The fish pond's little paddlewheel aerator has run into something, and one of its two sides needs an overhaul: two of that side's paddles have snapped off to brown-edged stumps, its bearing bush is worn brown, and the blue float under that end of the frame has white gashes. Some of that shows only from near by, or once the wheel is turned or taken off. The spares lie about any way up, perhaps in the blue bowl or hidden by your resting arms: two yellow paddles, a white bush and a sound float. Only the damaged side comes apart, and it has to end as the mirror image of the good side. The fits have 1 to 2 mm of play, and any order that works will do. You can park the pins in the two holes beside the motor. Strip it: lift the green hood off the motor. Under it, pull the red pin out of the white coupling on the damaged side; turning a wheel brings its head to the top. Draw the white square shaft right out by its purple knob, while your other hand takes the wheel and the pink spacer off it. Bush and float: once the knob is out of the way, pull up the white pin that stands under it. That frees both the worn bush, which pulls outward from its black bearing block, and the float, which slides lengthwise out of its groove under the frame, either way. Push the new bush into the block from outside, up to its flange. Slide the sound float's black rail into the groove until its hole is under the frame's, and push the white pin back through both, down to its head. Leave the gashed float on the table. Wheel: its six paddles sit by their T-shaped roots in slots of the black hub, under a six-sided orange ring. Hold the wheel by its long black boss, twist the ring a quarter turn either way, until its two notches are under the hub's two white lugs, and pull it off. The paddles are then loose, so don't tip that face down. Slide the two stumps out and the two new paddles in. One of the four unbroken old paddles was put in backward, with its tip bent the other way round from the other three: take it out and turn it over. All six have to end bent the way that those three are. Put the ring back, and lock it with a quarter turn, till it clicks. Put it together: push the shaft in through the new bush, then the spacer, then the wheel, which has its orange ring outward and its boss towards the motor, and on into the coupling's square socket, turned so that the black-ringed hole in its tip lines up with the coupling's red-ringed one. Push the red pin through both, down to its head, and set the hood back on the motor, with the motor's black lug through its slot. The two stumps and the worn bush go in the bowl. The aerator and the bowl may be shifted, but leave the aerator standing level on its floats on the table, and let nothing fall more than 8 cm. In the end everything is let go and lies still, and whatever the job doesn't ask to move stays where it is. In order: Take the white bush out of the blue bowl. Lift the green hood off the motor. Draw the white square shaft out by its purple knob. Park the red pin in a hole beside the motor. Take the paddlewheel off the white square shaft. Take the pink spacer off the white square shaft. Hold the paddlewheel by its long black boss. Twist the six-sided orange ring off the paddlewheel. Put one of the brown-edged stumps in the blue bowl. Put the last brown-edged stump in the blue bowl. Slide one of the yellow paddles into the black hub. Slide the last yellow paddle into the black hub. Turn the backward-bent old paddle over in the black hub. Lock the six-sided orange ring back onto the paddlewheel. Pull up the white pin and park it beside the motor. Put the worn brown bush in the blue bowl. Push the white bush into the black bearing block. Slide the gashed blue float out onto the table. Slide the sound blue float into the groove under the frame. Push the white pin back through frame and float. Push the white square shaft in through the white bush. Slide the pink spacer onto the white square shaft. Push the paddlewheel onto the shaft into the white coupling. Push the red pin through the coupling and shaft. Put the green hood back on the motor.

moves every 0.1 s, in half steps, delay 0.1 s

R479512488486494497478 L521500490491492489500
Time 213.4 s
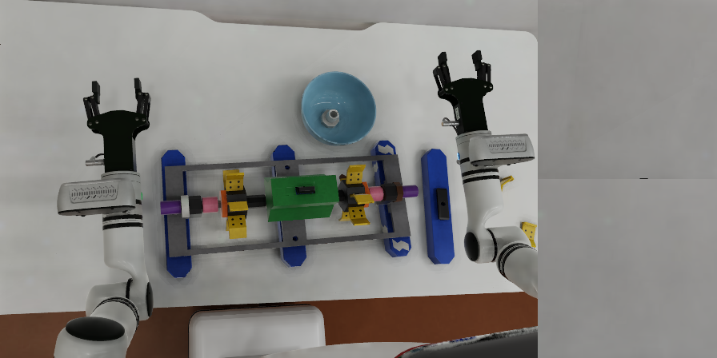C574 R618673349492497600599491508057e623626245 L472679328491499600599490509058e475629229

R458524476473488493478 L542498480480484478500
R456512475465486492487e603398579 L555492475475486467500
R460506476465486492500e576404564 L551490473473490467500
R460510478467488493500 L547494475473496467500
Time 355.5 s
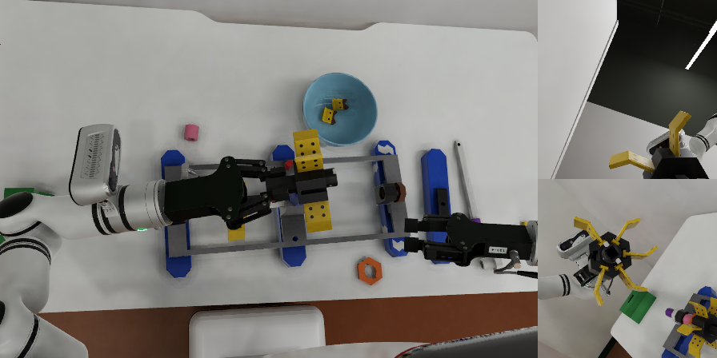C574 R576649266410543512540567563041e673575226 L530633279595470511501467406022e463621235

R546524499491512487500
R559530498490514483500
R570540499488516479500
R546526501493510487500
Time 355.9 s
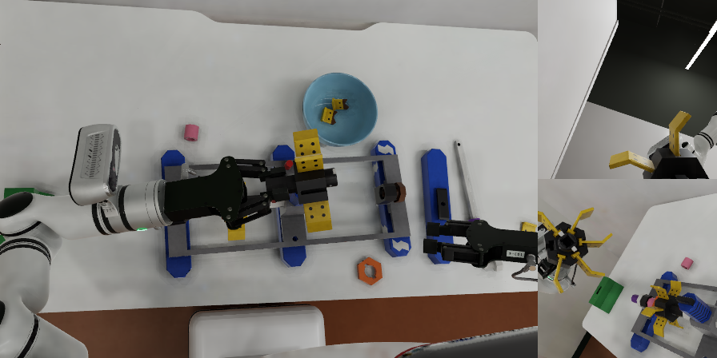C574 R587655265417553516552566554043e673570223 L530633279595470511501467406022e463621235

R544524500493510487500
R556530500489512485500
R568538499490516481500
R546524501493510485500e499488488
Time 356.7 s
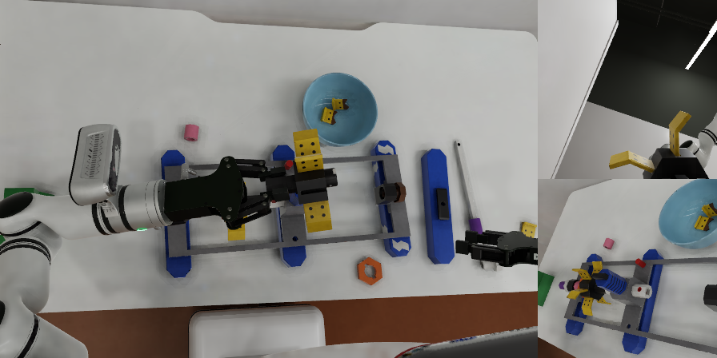C574 R608667265433571521573558536043e673563220 L530633279595470511501467406022e463621235

R546524499493508487500
R556530502492512483500
R570536501490514479500
R544520502495508487500
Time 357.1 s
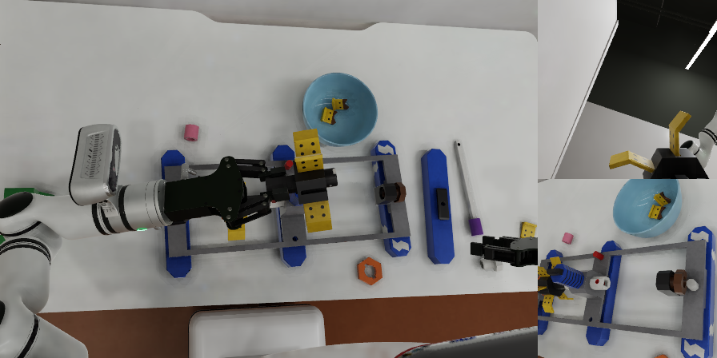C574 R618673264442579521581553525043e672561220 L530633279595470511501467406022e463621235

R544522502495508487500
R556530500492512483500
R570536503490514479500
R544520506495508487500
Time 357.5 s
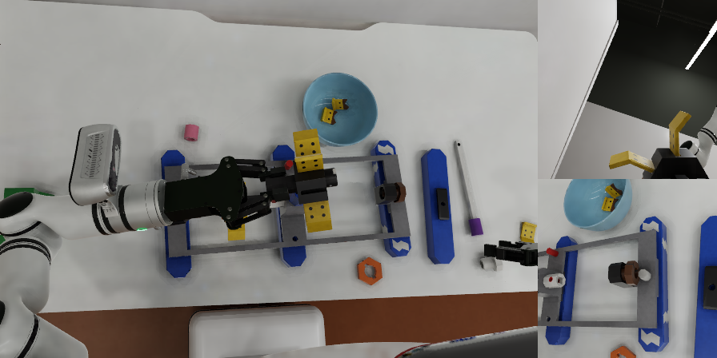C574 R629679264453586520588545515043e672560222 L530633279595470511501467406022e463621235

R544520504495506487500
R556530500491512485500
R566534505490512481500
R538520504495508487500
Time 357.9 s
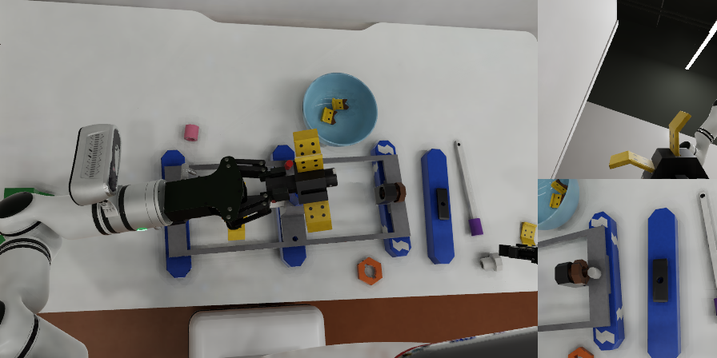C574 R641684263464592518593536505043e671560226 L530633279595470511501467406022e463621235

R537520508497506488500
R552530499491512485500
R564534505490512481500
R535520510495506489500
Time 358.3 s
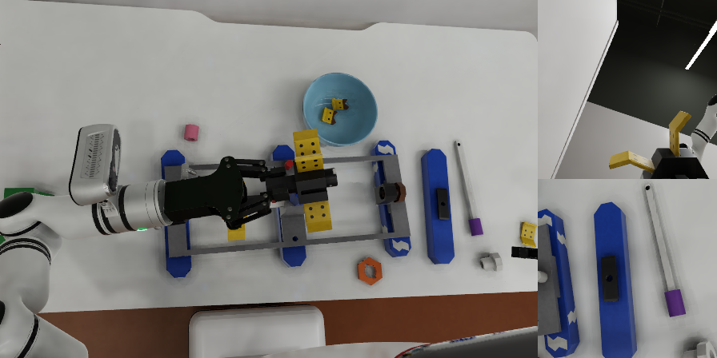C574 R651690263475596515597526495043e670561230 L530633279595470511501467406022e463621235

R535522510495506489500
R552530501491512485500
R558532504492510483500
R535522510495506487500
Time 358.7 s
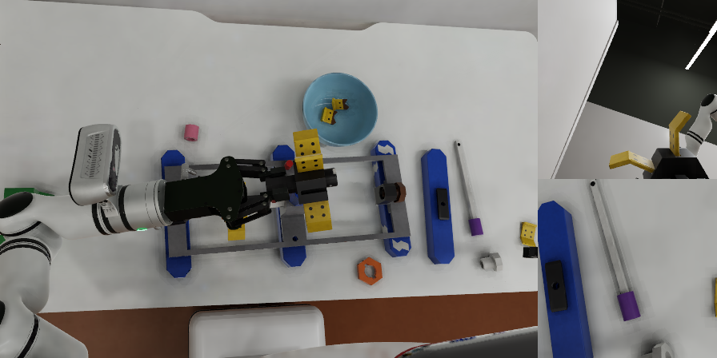C574 R662696263486598510598515486043e669563236 L530633279595470511501467406022e463621235

R528518505495504489500
R528518505495504491500
R530516505497504492500
R520514502497504494500
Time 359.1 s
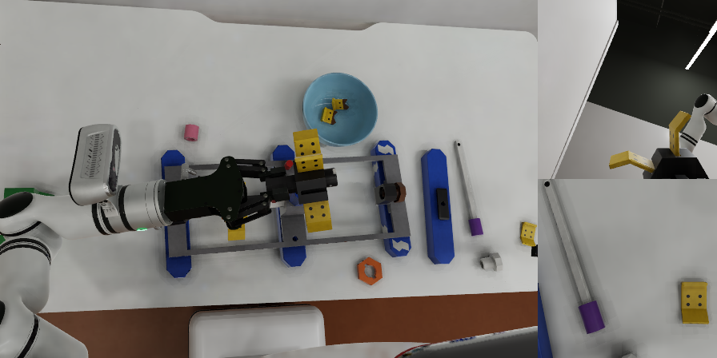C574 R669699263494600507598507481043e666565242 L530633279595470511501467406022e463621235

R516512502496504496500
R514510505498504496500
R512508503498504496500
R512508501
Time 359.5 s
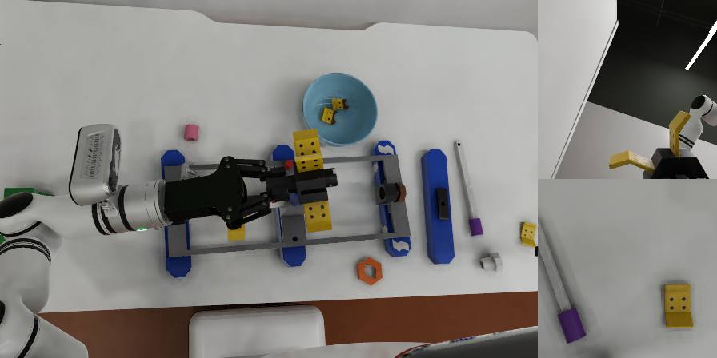C574 R673702263498600505597503478043e665568245 L530633279595470511501467406022e463621235

R512506503498502496500
R510508497496504496500
R504504504
R501502506
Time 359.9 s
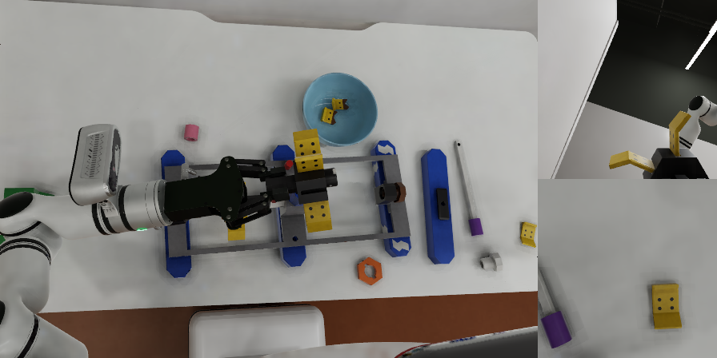C574 R675703263501600503597500476043e664569246 L530633279595470511501467406022e463621235

hold
hold
hold
R500524516
R505544533
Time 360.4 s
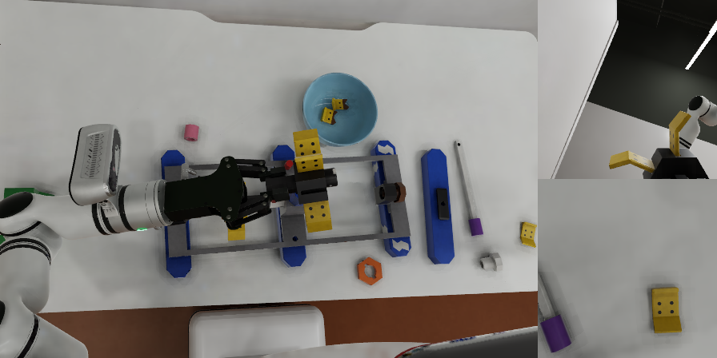C574 R676704264501600503597500476043e664570247 L530633279595470511501467406022e463621235

R499550534500502502500
R496534516
R496530504
R500530504
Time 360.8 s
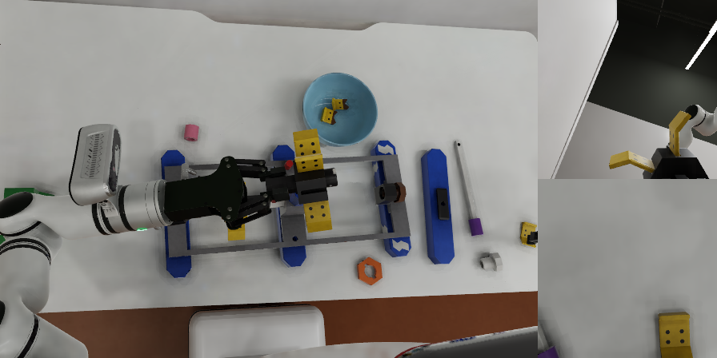C574 R677711270501600504597500475043e662579249 L530633279595470511501467406022e463621235

R498530502
R496526502
R498520500
R498516502
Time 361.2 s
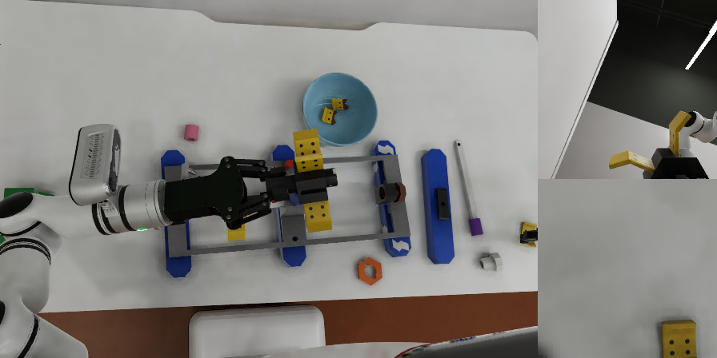C574 R677717271501600504597500475043e661585249 L530633279595470511501467406022e463621235

R500514500
R498516500
R498516498
R496512498
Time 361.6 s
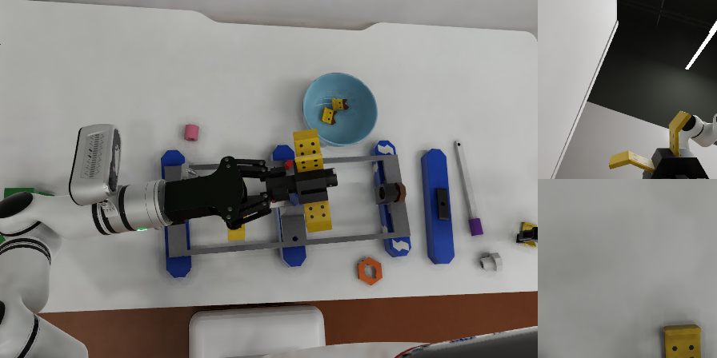C574 R677719271501600504597500475043e660588249 L530633279595470511501467406022e463621235

R498506498
hold
hold
hold
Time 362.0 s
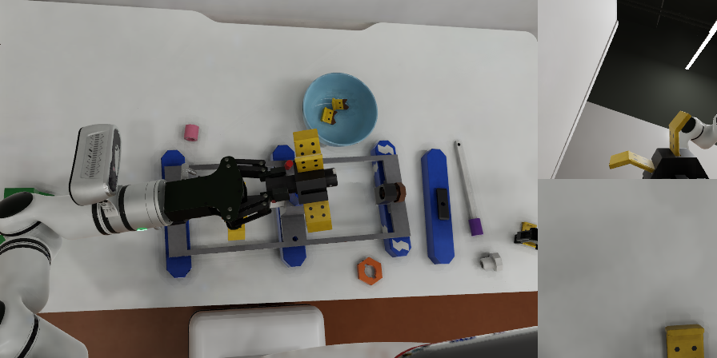C574 R677721271501600503597500475043e660590249 L530633279595470511501467406022e463621235

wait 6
R500500500500502500494
R500500500500502500494
R500500500500500500488
R500500500500500500488
R500500500500500500488
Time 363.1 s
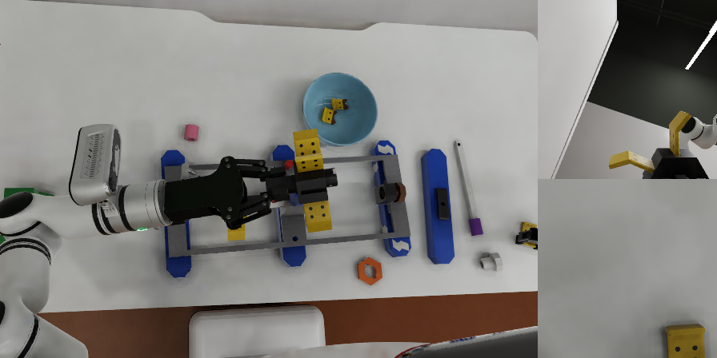C574 R677721271500600503597500474032e660590249 L530633279595470511501467406022e463621235

R500500500500500500488
R500500500500500500494
R500500500500500500494
R500500500500500500494
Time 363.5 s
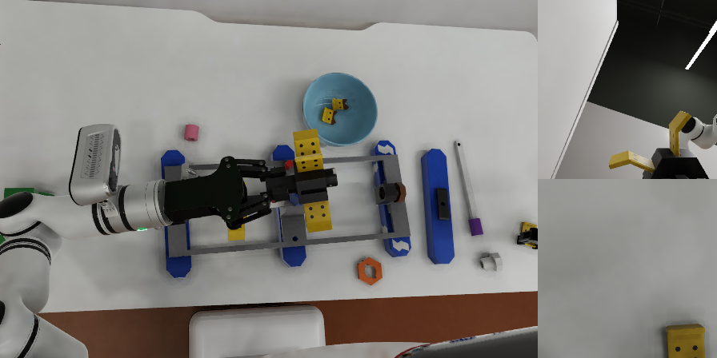C574 R677721271500600503597500474029e660589249 L530633279595470511501467406022e462621234

R500500500500500500504
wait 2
R498470500 L511502509488492497490
R496440502500502502500 L522506520477482492490
R507446511 L514506516483484494490
R494452519506508505500 L513506515484486494490
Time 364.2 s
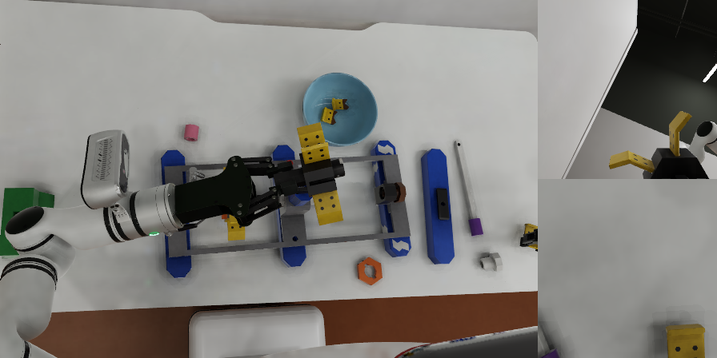C574 R675715270499600503596502473030e662583249 L533634281593468520506458409022e461623228

R466450515507516515500 L518506520481484492490
R466448521507516515500 L518506516481486492490
R468448519507516515500 L518506516481484492490
R456446520506518519500 L520506520479482492490
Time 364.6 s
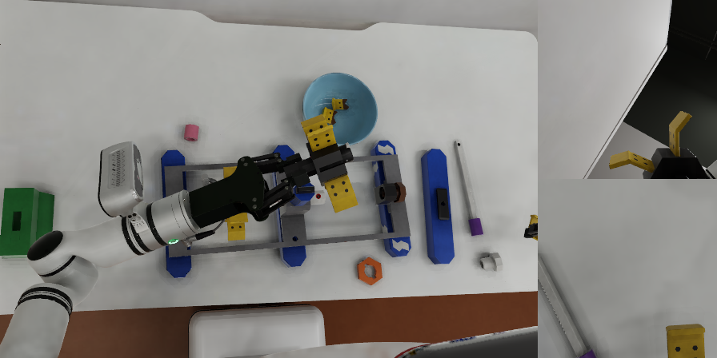C574 R669705273490599507593511465030e664575247 L536635285588468534512447416022e461626219

R464454518506518517500 L518506516481486494490
R467456513506518517500 L518504518481484492490
R458450514506520519500 L520506520479482492490
R466454515504518517500 L520506516481486492490
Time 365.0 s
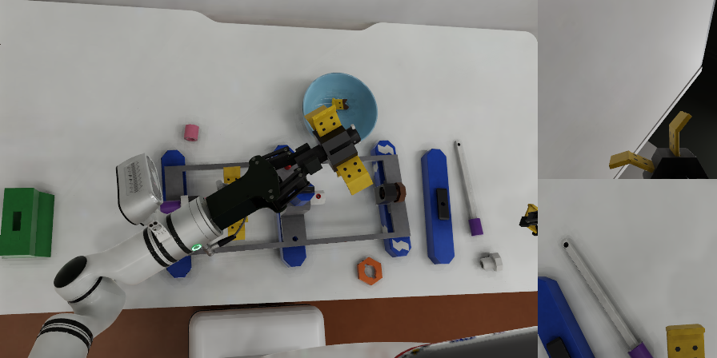C574 R659696276478597513585525455030e666568243 L540636289582469548518435427022e464628209

R466454517506518517500 L516504518481484492490
R458450516506520519500 L520506520479482492490
R463456510504518517500 L518506516481486492490
R466456515507518515500 L518506518481486492490
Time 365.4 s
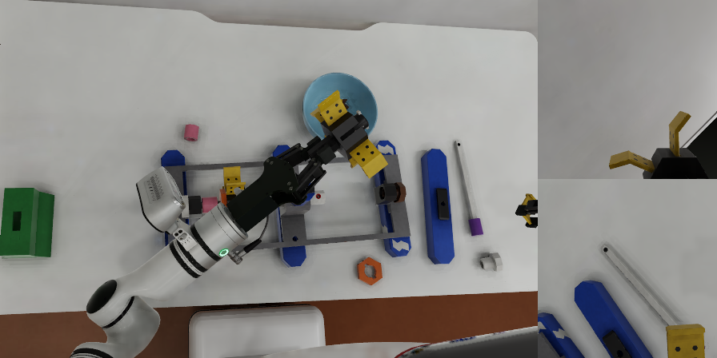C574 R649686280467592521574539444030e668562238 L545638293574473562522423440022e469630200

R458450516506520519500 L520506520479482492490
R466456515504518517500 L518504516481484492490
R467456513504518517500 L507500509490492495490
R456450516506518519500
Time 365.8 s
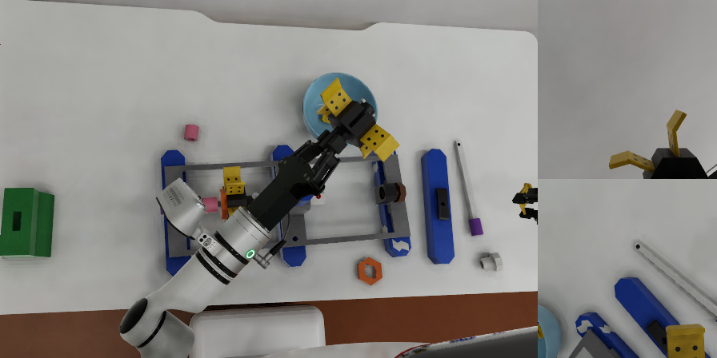C574 R642678283459587528562549438030e669558234 L548639296567478571524416451022e473631195

R465456512506516517500
R466458515504518517500
R460456514502520520500 Le487496507
R462460514504516519500 Le485496509
